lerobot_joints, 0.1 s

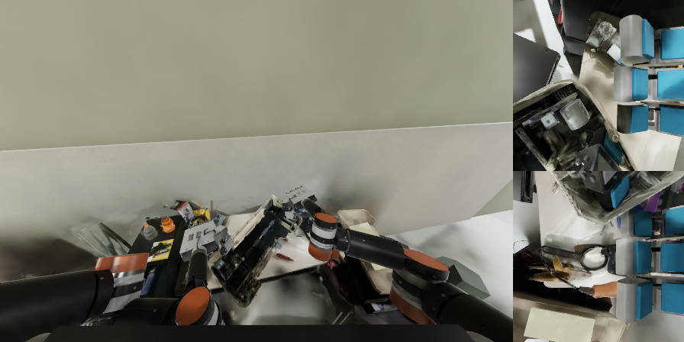R joints 155 -94 8 66 -5 -65 -121, 643 -206 188, -20 -34 -92, -91 42 4, 0, tips -100 -74 130, -83 -86 116, -50 -88 92, -26 -103 86. L joints -126 -109 -4 86 -137 117 -88, 459 144 203, -12 -19 -98, 62 76 -22, 0, tips -97 74 130, -80 84 110, -49 88 90, -24 103 80. Torso joints 511. Base. Camera 119 1 755, 87 0 -50, 0 -100 0
{"right_j1.pos": 155.4, "right_j2.pos": -93.5, "right_j3.pos": 8.2, "right_j4.pos": 66.2, "right_j5.pos": -5.0, "right_j6.pos": -64.8, "right_j7.pos": -121.3, "right_grip.pos": 0, "right_thumb_x.pos": -100.3, "right_thumb_y.pos": -74.0, "right_thumb_z.pos": 129.7, "right_index_x.pos": -82.6, "right_index_y.pos": -85.7, "right_index_z.pos": 115.6, "right_middle_x.pos": -50.4, "right_middle_y.pos": -87.8, "right_middle_z.pos": 91.9, "right_ring_x.pos": -25.9, "right_ring_y.pos": -102.5, "right_ring_z.pos": 85.6, "left_j1.pos": -126.0, "left_j2.pos": -108.8, "left_j3.pos": -3.8, "left_j4.pos": 85.6, "left_j5.pos": -137.0, "left_j6.pos": 116.7, "left_j7.pos": -88.3, "left_grip.pos": 0, "left_thumb_x.pos": -97.5, "left_thumb_y.pos": 73.8, "left_thumb_z.pos": 130.0, "left_index_x.pos": -79.8, "left_index_y.pos": 83.8, "left_index_z.pos": 109.7, "left_middle_x.pos": -48.6, "left_middle_y.pos": 87.7, "left_middle_z.pos": 90.5, "left_ring_x.pos": -24.2, "left_ring_y.pos": 102.5, "left_ring_z.pos": 79.8, "t1.pos": 511.0, "forward.pos": 0.0, "left.pos": 0.0, "turn_left.pos": 0.0}

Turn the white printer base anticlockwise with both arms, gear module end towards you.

{"right_j1.pos": 155.4, "right_j2.pos": -93.5, "right_j3.pos": 8.2, "right_j4.pos": 66.2, "right_j5.pos": -5.0, "right_j6.pos": -64.8, "right_j7.pos": -121.3, "right_grip.pos": 0, "right_thumb_x.pos": -99.8, "right_thumb_y.pos": -73.3, "right_thumb_z.pos": 130.2, "right_index_x.pos": -83.1, "right_index_y.pos": -86.5, "right_index_z.pos": 116.4, "right_middle_x.pos": -50.3, "right_middle_y.pos": -87.6, "right_middle_z.pos": 91.5, "right_ring_x.pos": -25.8, "right_ring_y.pos": -102.3, "right_ring_z.pos": 85.2, "left_j1.pos": -126.0, "left_j2.pos": -108.8, "left_j3.pos": -3.8, "left_j4.pos": 85.6, "left_j5.pos": -136.9, "left_j6.pos": 116.7, "left_j7.pos": -88.4, "left_grip.pos": 0, "left_thumb_x.pos": -98.3, "left_thumb_y.pos": 74.5, "left_thumb_z.pos": 129.4, "left_index_x.pos": -80.1, "left_index_y.pos": 84.2, "left_index_z.pos": 110.2, "left_middle_x.pos": -48.5, "left_middle_y.pos": 87.6, "left_middle_z.pos": 90.3, "left_ring_x.pos": -24.0, "left_ring_y.pos": 102.3, "left_ring_z.pos": 79.2, "t1.pos": 511.0, "forward.pos": 2.5, "left.pos": -8.1, "turn_left.pos": 1.2}
